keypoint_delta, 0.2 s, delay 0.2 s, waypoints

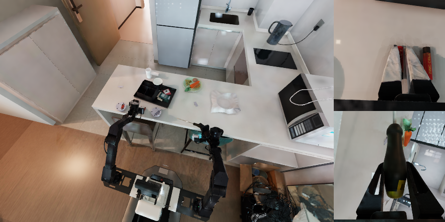R 255 888 418, -25 43 86, -19 -90 39, 28. L -233 1005 659, 18 59 79, 97 0 -23, 9. Camera 1023, 0 85 53, 100 0 0

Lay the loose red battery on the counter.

R500500500495474511505525489 L502500499497499502506499500
